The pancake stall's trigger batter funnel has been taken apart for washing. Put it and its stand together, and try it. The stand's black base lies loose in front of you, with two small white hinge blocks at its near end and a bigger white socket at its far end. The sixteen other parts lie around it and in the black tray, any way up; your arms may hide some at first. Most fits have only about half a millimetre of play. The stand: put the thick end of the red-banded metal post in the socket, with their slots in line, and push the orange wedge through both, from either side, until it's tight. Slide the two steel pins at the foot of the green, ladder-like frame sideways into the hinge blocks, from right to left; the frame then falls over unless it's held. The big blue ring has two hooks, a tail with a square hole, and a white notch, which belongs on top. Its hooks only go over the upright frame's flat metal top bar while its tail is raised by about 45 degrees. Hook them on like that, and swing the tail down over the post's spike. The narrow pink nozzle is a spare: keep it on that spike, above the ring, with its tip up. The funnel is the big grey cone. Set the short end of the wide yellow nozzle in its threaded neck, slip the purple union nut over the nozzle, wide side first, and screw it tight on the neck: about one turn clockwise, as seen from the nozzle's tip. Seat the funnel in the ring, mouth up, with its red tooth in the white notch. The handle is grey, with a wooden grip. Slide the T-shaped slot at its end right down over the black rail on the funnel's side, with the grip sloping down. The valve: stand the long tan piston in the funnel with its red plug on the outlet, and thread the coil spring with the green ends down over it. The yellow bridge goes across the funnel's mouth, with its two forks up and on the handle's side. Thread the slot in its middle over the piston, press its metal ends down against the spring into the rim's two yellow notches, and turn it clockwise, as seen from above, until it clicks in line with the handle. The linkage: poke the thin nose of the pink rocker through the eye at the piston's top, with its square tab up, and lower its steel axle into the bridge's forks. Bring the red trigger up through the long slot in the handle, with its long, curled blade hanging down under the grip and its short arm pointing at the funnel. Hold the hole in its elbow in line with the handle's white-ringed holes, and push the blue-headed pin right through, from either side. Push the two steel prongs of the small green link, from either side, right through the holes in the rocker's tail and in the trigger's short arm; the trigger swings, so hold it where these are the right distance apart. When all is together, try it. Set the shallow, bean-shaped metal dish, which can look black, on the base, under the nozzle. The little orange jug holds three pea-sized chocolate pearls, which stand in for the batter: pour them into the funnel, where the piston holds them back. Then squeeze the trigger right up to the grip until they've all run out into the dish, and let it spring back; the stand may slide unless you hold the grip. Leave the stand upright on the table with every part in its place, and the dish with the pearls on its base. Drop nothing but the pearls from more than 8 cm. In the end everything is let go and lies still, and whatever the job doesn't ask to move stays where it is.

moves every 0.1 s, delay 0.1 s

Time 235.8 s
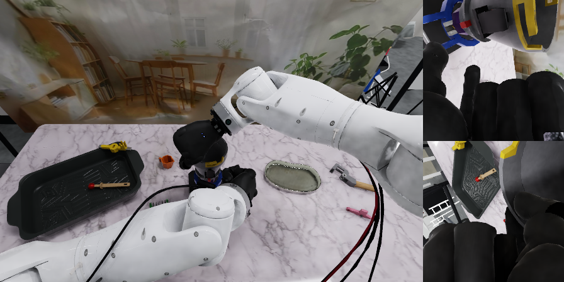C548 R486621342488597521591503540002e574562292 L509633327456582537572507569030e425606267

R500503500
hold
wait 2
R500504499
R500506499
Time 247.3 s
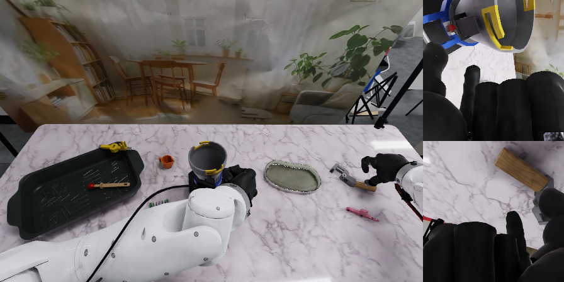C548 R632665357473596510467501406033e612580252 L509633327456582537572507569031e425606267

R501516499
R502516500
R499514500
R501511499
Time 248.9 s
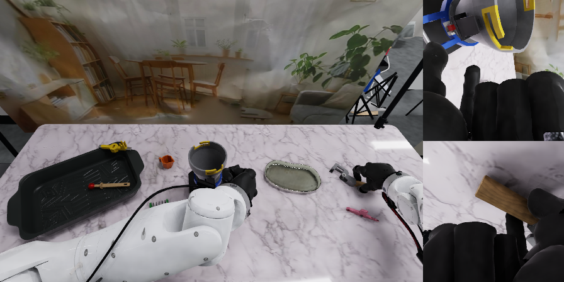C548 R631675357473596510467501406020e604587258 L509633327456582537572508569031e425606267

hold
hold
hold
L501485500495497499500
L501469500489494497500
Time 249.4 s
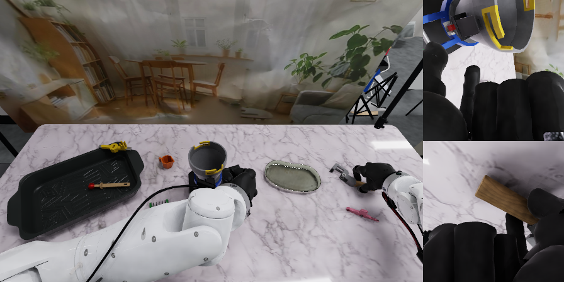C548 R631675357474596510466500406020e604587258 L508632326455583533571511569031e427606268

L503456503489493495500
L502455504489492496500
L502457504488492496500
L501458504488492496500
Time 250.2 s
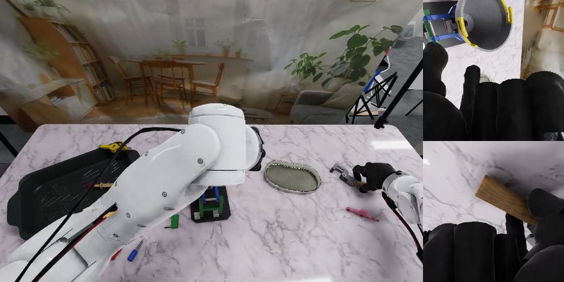C548 R631675358474596510466500406020e605587258 L509609327459591506562523575031e441601275

hold
hold
R499489499
R499477499
R491468496500501503490
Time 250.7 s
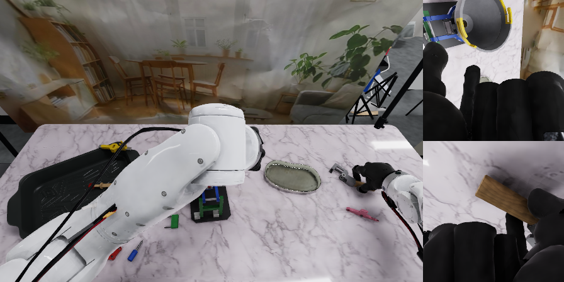C548 R630672357474596508467499406020e608584255 L510609327459591506562523575031e440601276

R481467492498502507490
R471475489497502510490
R468481487497503510490
R468486485496503510490
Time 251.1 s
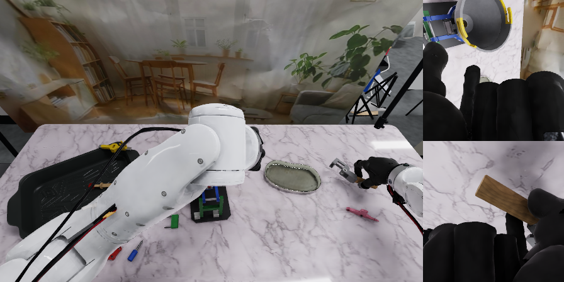C548 R621663352463593505463490408020e616576247 L510609327459591506562523575031e440601276

R480490491497502507490
R481489491498502507490
R477487487497504509490
R471486485496504510490
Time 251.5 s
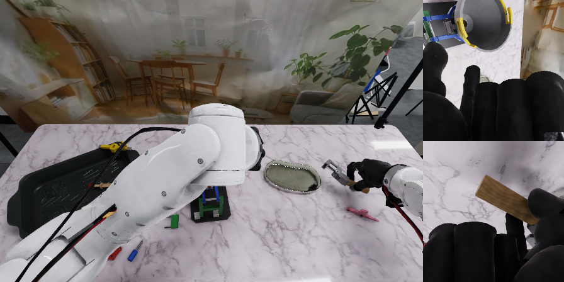C548 R611659347452588502461480410020e619572243 L510609327459591506562523575031e440601276

R481490491497502506490
R481489491497502506490
R477487488496504509490
R471485486496503510490
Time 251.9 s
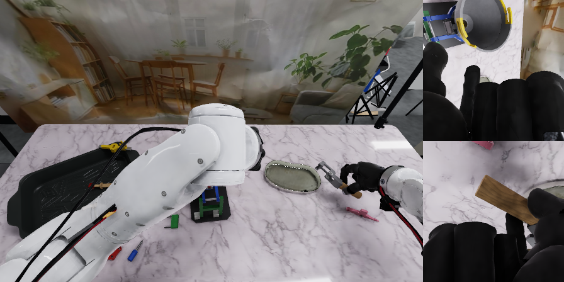C548 R601655342442581499460470413020e620569240 L510609327459591506562523575031e440601276

R482490491498502506490
R482490491498502506490
R477488487496504509490
R471486485496504510490
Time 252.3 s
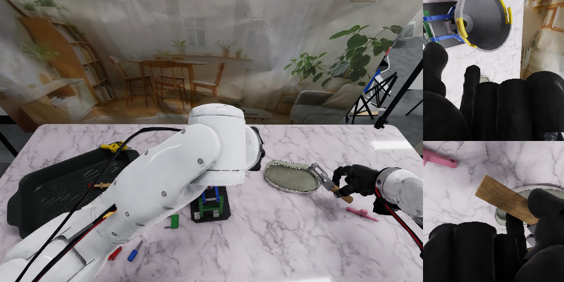C548 R592652337432574497461460417020e622566237 L510609327459591506562523575031e440601276

R482490491498502506490
R482490490497502506490
R477487487496504509490
R470486485496504510490
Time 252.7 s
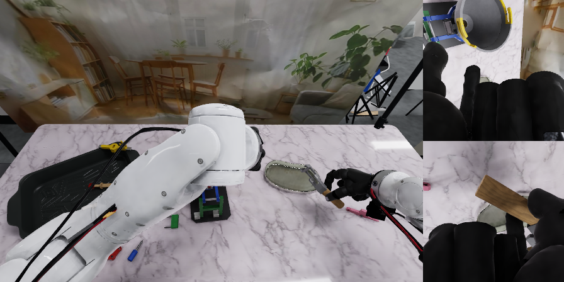C548 R582648331424565496463451421020e623563235 L510609327459591506562523575031e440601276

R482491491498502506490
R483491491497502506490
R478488488496504508490
R471486485496504510490
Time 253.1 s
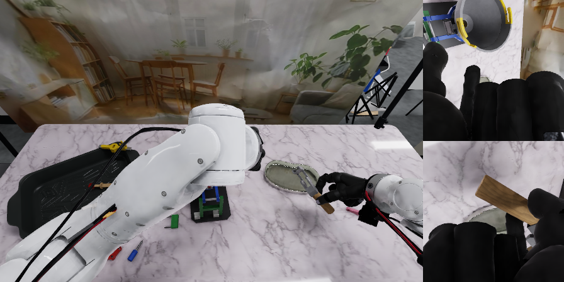C548 R572644326417555496465442426019e623561233 L510609327459591506562523575031e440601276

R482490490498502506490
R483491490497502506490
R477489487496504508490
R470488484495504510490
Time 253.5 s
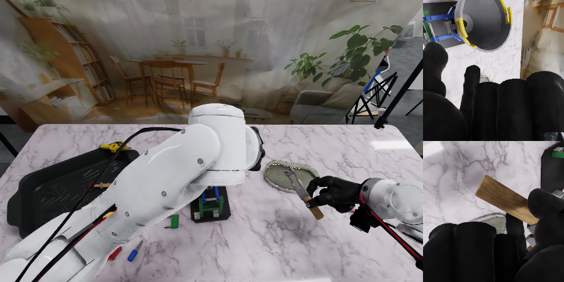C548 R563640322411545497470435430019e624559232 L510609327459591506562523575031e440601276

R482492489497502506490
R483492490497502505490
R477490487496504508490
R470488483495504510490
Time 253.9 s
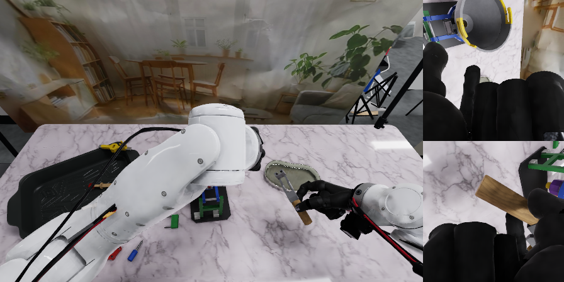C548 R553636317406534498475428436019e624558231 L510609327459591506562523575031e440601276

R483493489497503506490
R483493489497502506490
R477490486496504509490
R470488483495504510490
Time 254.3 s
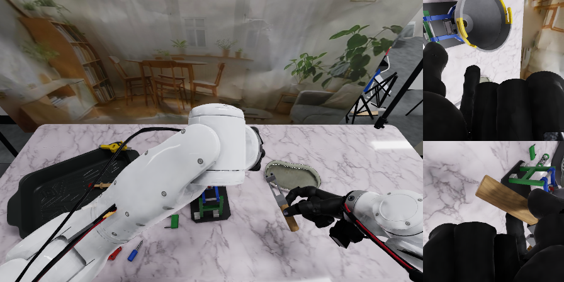C548 R544633311403522501481421441019e624557230 L510609327459591506562523575031e440601276

R482493489497502506490
R482493489497502506490
R476490487495504508490
R468487482495503510490
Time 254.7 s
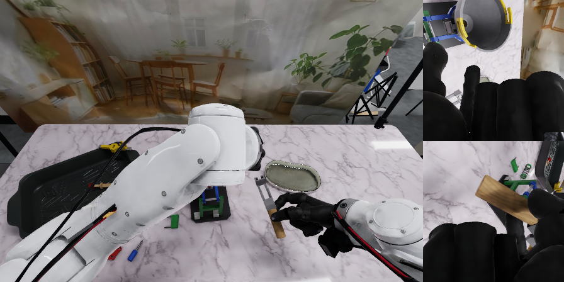C548 R534629306401511505488416447019e624558230 L510609327459591506562523575031e440601276

R480492488497501506490
R481493488497502507490
R475490487496504509490
R468488482494503511490
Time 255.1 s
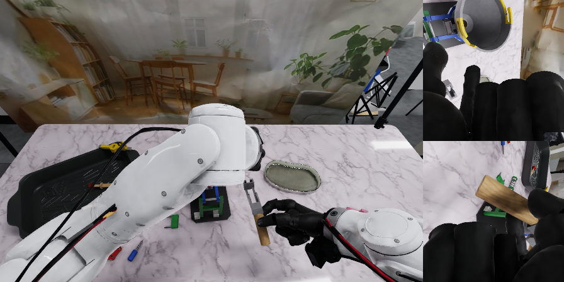C548 R525625301400500508496413452019e624560231 L510609327459591506562523575031e440601276

R480492489497502506490
R479495499498502504490
R473494505497502505490
R473493505498501505490
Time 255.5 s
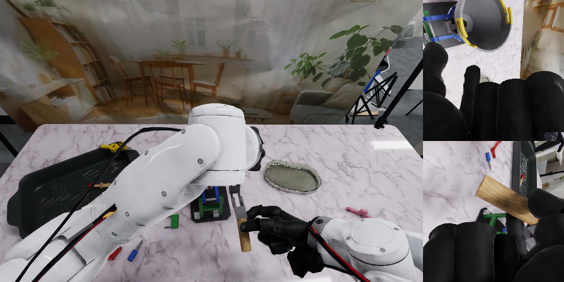C548 R514623299401491511503410457019e622565234 L510609327459591506562523575031e440601276

R481496511
R487499514
R490499515
R493499513e493515506
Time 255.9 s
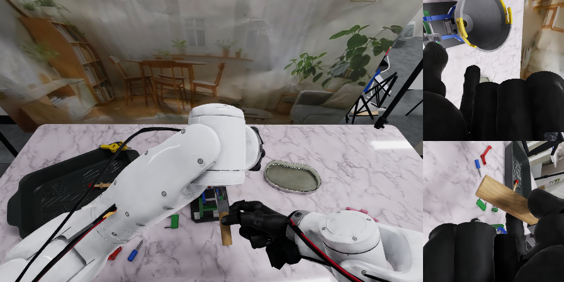C548 R507622303401489512505410457019e619573239 L510609327459591506562523575031e440601276

R494499511e494513504
R496500509
R497500508
R497500508
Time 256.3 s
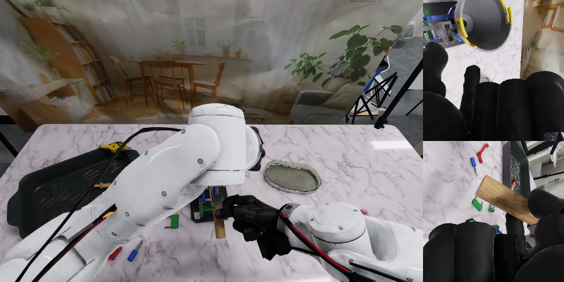C548 R504622306401489512505410457019e617577241 L510609327459591506562523575031e440601276

R497499508
R497499507
R499499505
R501500503
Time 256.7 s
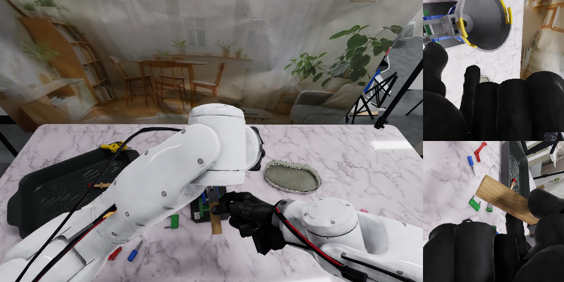C548 R502622307401489512505410457019e616579243 L510609327459591506562523575031e440601276

R502500503
R502500503
R501500502
R501500502
R502499502
R502500502
R502500502
R502500502
R502500501
R502500501
R502500501
R502500501
R502499501
R502500501
R502500501
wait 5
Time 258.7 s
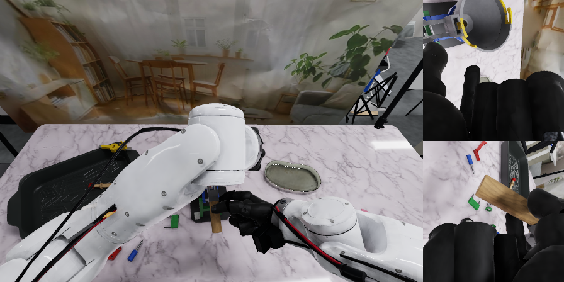C548 R503622308401490512504410457019e616579243 L510609327459591506562523575031e440601276

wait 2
R500501501500500501490
R500503503501501502490
R500505504
R500506503501500501490
R499503501
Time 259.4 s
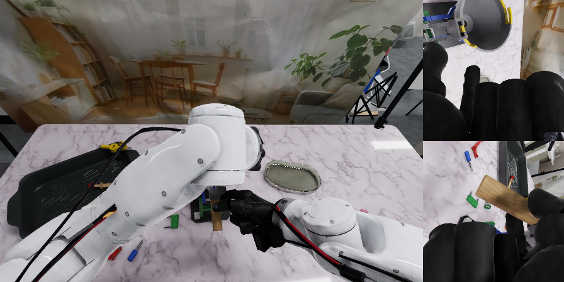C548 R503623310402488513505411455019e616580243 L510609327459591506562523575031e440601276

R499502500
R498501499
hold
hold
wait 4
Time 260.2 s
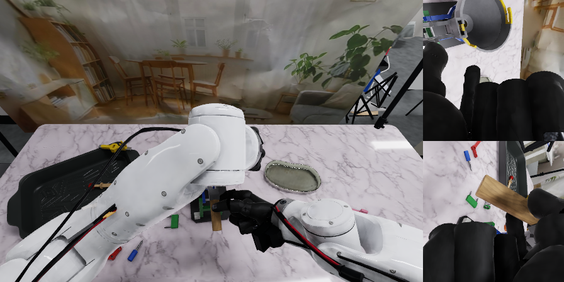C548 R503623310402487513506411455019e615580243 L510609327459591506562523575031e440601276

R500502500
R499505499
R500507499
R500507499
R500507500
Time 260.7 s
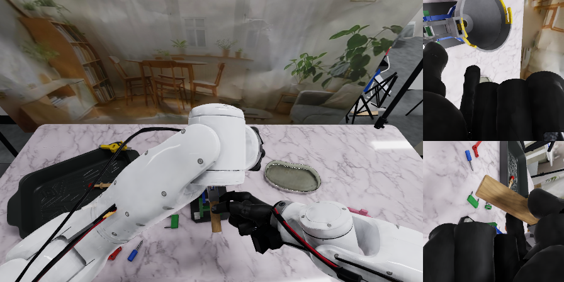C548 R503625310402487513506411455019e615581243 L510609327459591506562523575031e440601276

R500507500
R500507500
R500507500
R500506500
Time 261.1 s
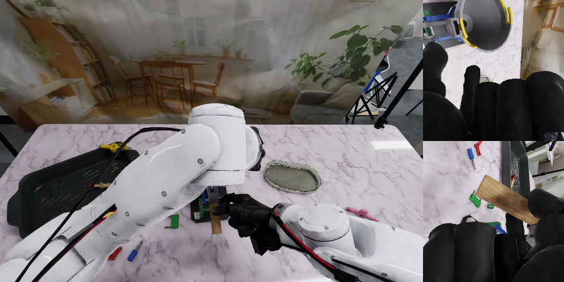C548 R503628310402487513506411455019e615582243 L510609327459591506562523575031e440601276

R500506500
R500507500
R500507500
R500507500
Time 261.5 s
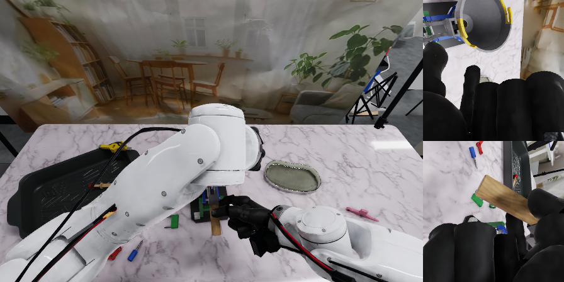C548 R503631310402487513506411455019e614583243 L510609327459591506562523575031e440601276

R500506500
R500504500
R501503500
R501502500
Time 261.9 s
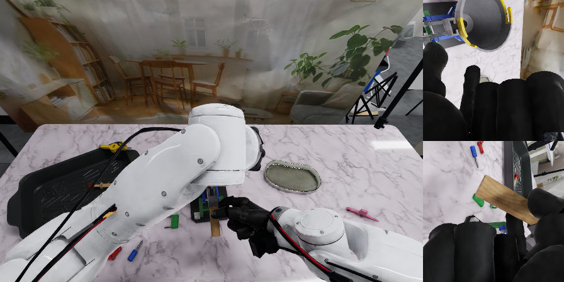C548 R503632310402487512506411454019e614584243 L510609327459591506562523575031e440601276

R501502500
R501502500
R501502500
hold
R500501500500500500514
R500501500500500500510
R500501499500500500506
R500499500
